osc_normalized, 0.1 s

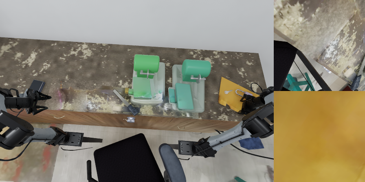R 279 -708 16, 4 0 -100, -95 30 -4, 84. L 183 485 151, 26 -58 -77, 73 -41 55, 70. Camera 5 -41 950, 34 2 -94, 7 -100 0

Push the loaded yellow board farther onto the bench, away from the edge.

[-0.003, 0.003, 0.087, -0.024, 0.008, 0.028, -0.71, 0.000, 0.000, 0.000, 0.000, 0.000, 0.000, -0.43]
